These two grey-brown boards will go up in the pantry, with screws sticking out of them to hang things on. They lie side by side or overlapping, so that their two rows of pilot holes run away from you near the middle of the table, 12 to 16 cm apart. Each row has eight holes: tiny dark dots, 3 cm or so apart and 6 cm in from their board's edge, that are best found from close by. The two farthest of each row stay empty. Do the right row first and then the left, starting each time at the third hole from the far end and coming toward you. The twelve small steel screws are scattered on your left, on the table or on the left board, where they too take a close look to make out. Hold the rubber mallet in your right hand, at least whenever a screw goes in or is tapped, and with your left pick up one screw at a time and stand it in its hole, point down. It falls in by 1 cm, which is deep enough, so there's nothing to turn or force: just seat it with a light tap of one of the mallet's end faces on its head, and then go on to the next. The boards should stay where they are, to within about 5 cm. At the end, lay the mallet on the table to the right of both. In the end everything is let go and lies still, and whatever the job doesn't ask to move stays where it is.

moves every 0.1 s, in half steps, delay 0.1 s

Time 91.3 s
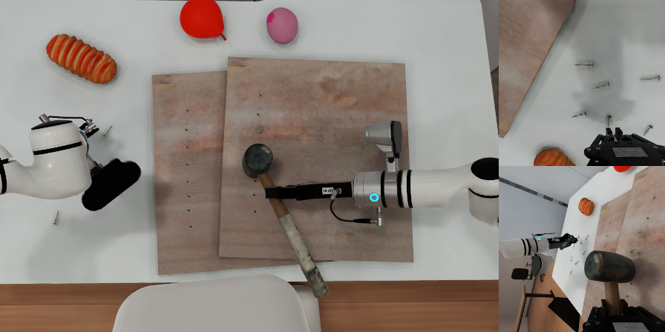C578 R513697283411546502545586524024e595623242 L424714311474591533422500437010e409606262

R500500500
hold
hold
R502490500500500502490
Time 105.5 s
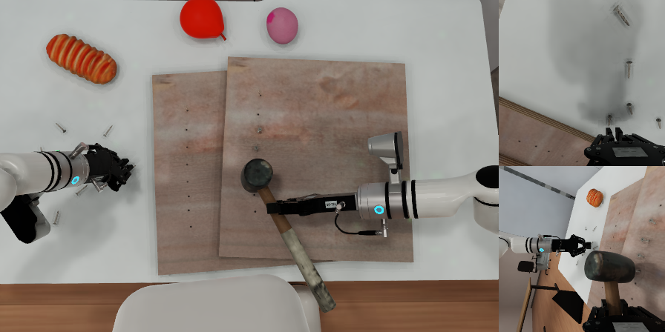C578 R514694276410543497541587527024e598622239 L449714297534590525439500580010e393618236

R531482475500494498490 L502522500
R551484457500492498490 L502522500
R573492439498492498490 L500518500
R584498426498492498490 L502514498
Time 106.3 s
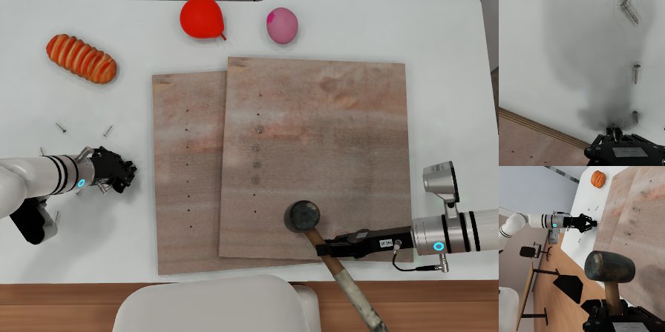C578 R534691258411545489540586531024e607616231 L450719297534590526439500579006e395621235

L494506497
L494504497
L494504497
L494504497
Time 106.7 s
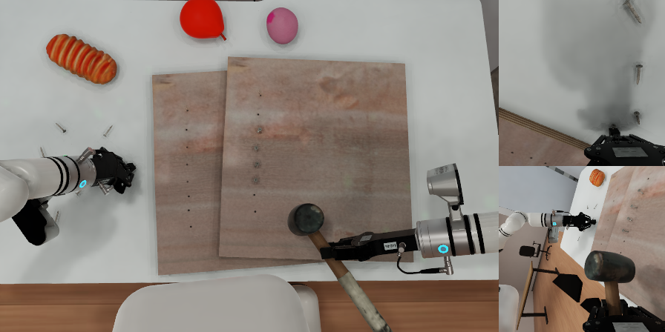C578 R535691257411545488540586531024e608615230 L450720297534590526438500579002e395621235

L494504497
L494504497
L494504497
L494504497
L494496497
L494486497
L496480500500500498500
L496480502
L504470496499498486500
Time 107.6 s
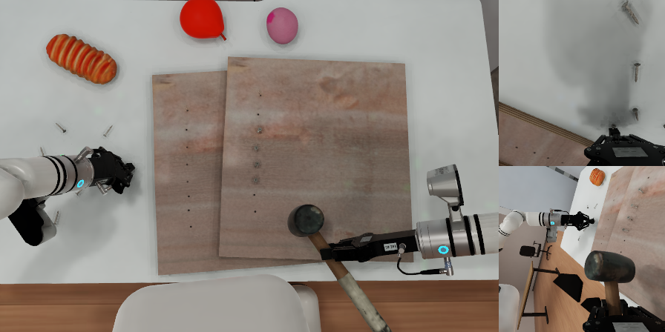C578 R535691257411545488540586531024e607615230 L450717297535590526439501579002e394620235

L515458496499498474500
L525452491482468460500
L538452484463442452500
L559460472449432446500
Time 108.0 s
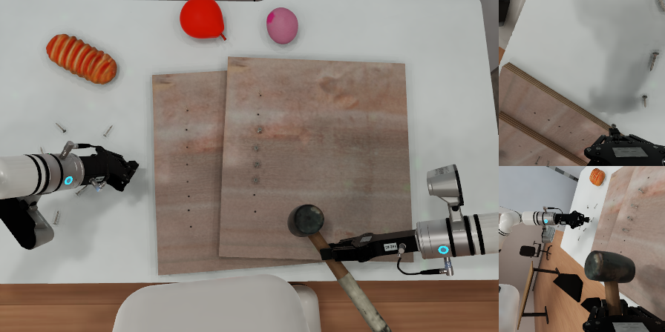C578 R535691257411545488540586531024e607615230 L455708295550583525430522568002e391619231

L572468469441426446500
L582476466433430445500
L588480467429434444499
L592488468425438446500
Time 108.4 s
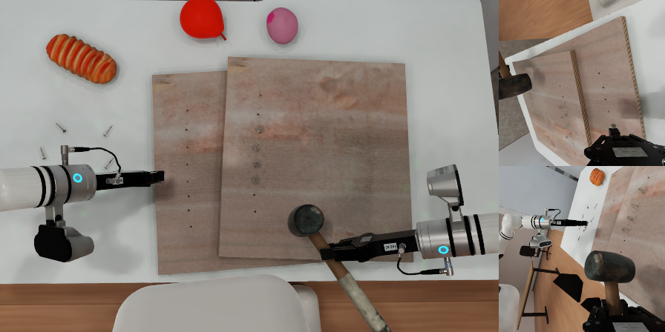C578 R535691257411545488540586531024e607615230 L470702290569569522428569507002e393624226

L594494468421440445499
L592500469416442453500e532526505
L590506469414446461500e527518513
L576510484415444471500
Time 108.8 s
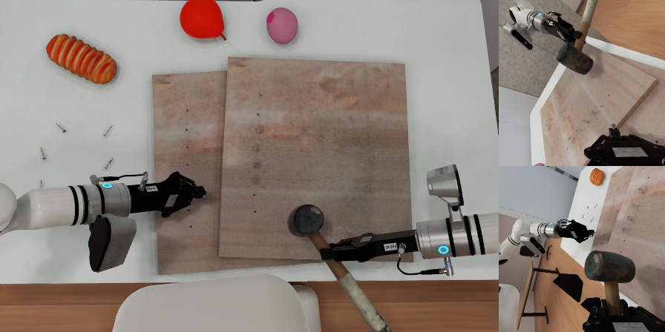C578 R535691257411545488540586531024e607615230 L489701282582554519468570437002e400630225

L570516487414444477500
L555518492420448479500
L540520498423452482500
L522516502449468489500e509496529
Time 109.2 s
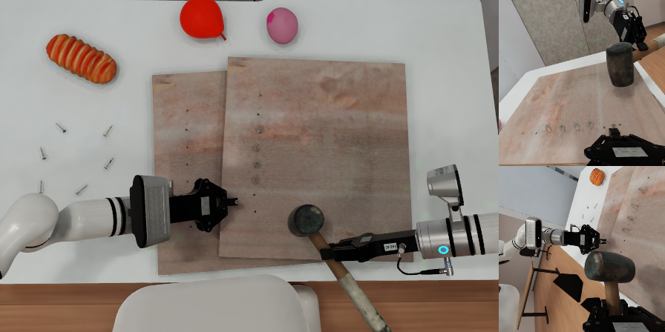C578 R535691257411545488540586531024e607615230 L501705279584552519511518402002e404632228

L514508503477484493500e504494523
L501504508490494499499
L495504506
L498500502
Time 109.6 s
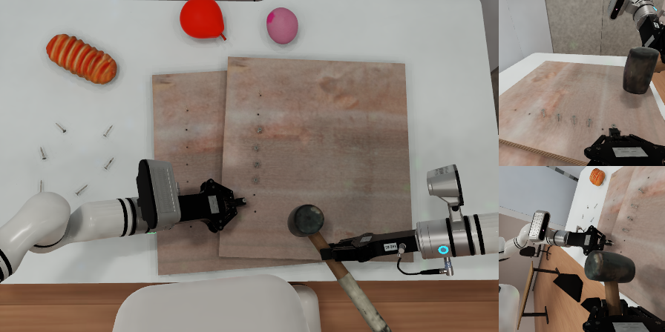C578 R535691257411545488540586531024e607615230 L504706280584551519522500402002e406632232

hold
hold
L496502502
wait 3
L509502509
L518504516
L528502519
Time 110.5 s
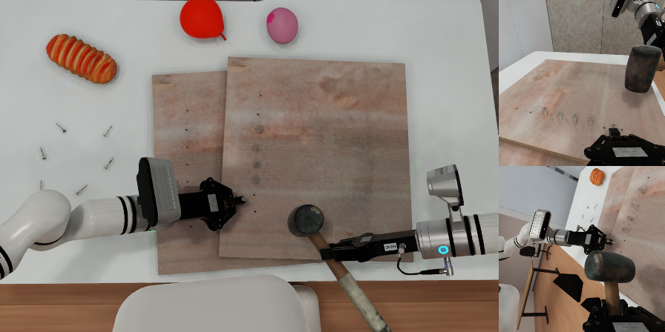C578 R535691257411545488540586531024e607615230 L504707281583552519522499402002e407632233

L528502519
L519502510
L512500501
L506502499
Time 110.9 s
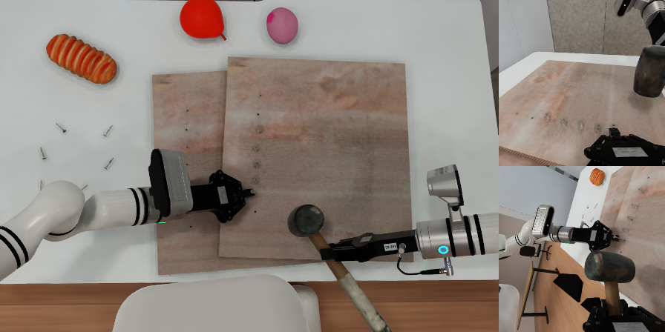C578 R535691257411545488540586531024e607615230 L508708284583552519522500403002e410633236

L504504500
L504502498
L504500498
L504498498
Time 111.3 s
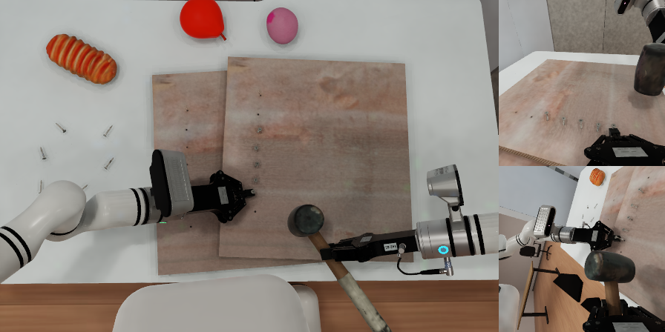C578 R535691257411545488540586531024e607615230 L508709284583552519522500402002e411633236

L504498498
L504498498
L504498498
hold
hold
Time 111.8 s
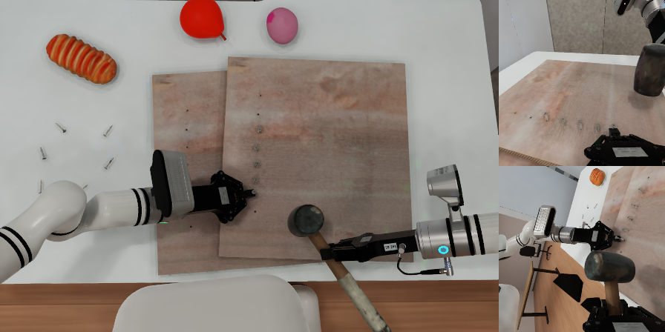C578 R535691257411545488540586531024e607615230 L508709284583552519522500402002e411634236

hold
L500500500
L500502500
L500504500
L500504500
L500504500
L498504500
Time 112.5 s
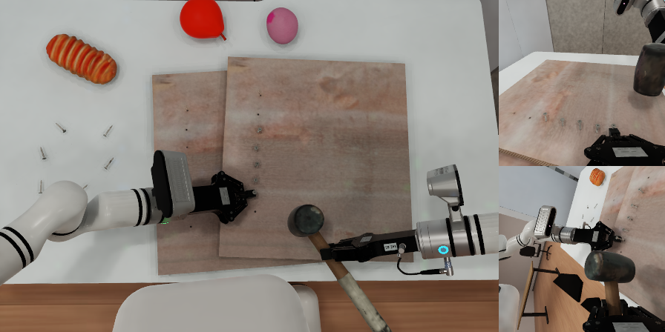C578 R535691257411545488540586531024e607615230 L508709284584552518522500402002e412634236

hold
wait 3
L500500500
hold
hold
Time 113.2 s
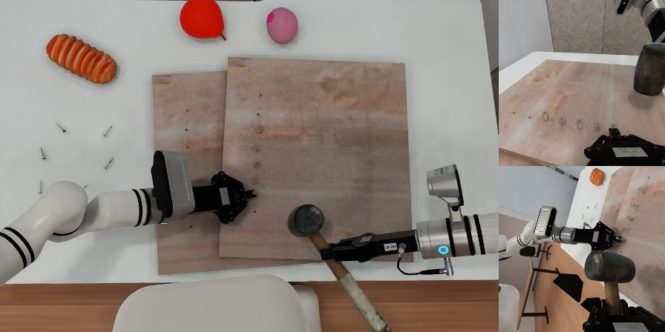C578 R535691257411545488540586531024e607615230 L508710284584552519522499402002e412634236

L500502500
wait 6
L500500500502500500516
L500498500502500500517
L494496499500500500513
L486498499
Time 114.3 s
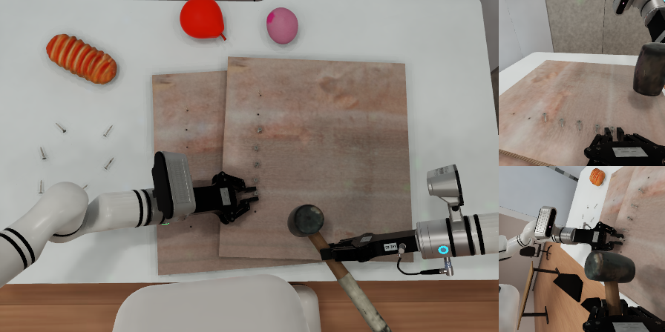C578 R535691257411545488540586531024e607615230 L509710283584552519522500402016e412634235

L472484495
L461472490
L464480498
L474494503
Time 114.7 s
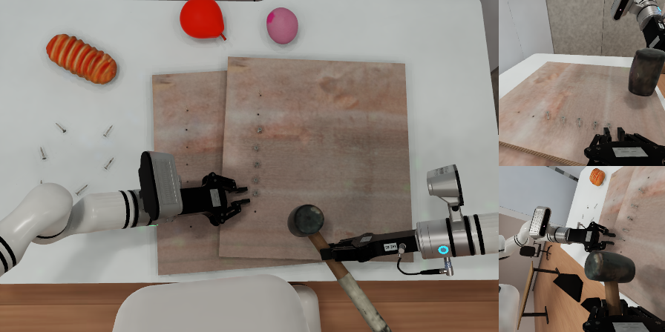C578 R535691257411545488540586531024e607615230 L504706282584552519522500402017e407632234

L475490509510506501500
L464486514520510502500
L435488525525514507500
L418488530529518507500e473476507
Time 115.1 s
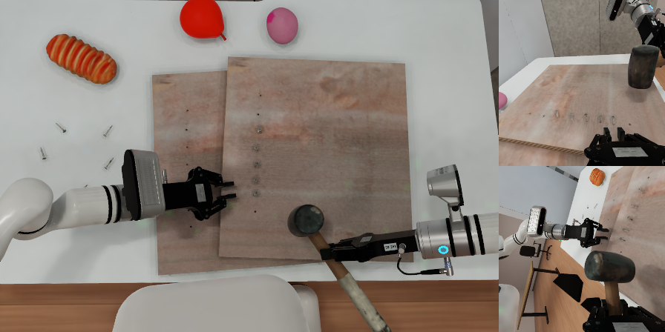C578 R535691257411545488540586531024e607615230 L497704285584551519516510402017e404630233

L399488540531518509500
L395486543531518509500
L386494546530516525500
L385498546528512539500
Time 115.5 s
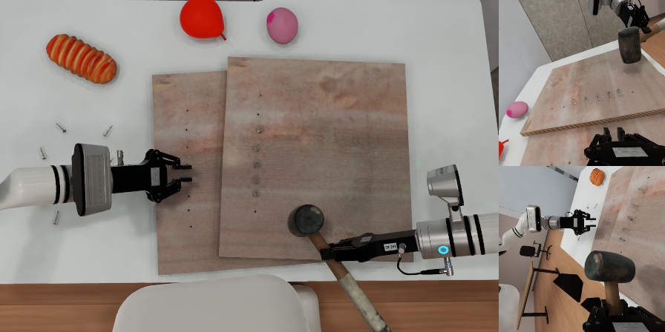C578 R535691257411545488540586531024e607615230 L477703293582554520501533406017e398624236

L376498551529512551500
L370504551528512559500
R487500511 L372504555526516561493e463398542
R474500519 L375504555524516563493e482398556
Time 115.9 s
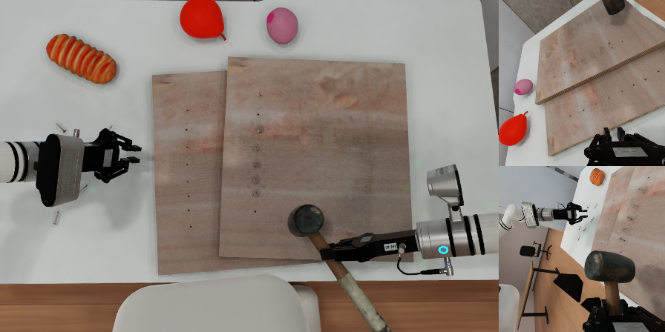C578 R535691257411545488540586531024e607616231 L452704301560576525478545414016e390610240

R450500531 L383500560522518563500
R438502538 L396502555520524562500
R437504540 L408506551514524562500
R444506536 L426504551512528562500
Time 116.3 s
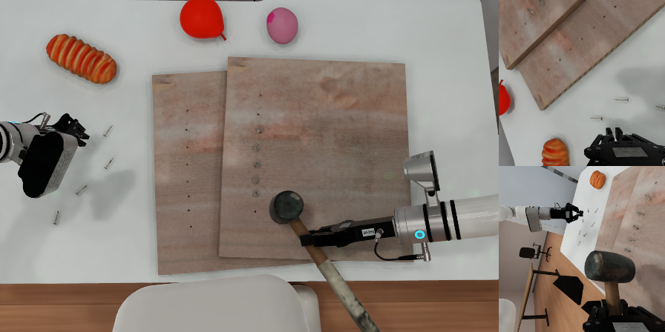C578 R525691263411545489540587530024e604617235 L427709309523593529450537422010e391594252

R455510529 L449506547506522559500
R461510526 L464514534500516556500
R472514517 L478522518499504550500
R479514512 L489522505497494544500
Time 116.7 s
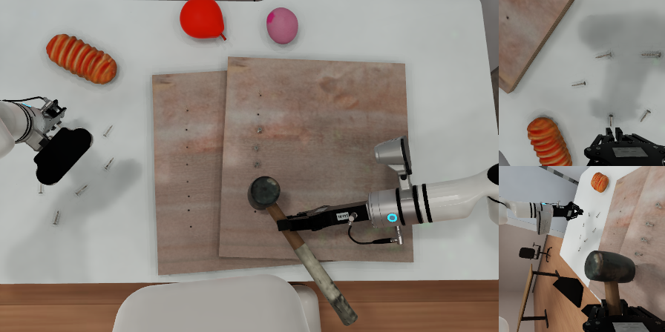C578 R517693269411545489540587531024e600620240 L413711317486594530433513427010e404591264

R487512507 L506518499497498528500
R492508503 L512512497499500514500e524542499
R498504502 L504506496e501528492
L497508490
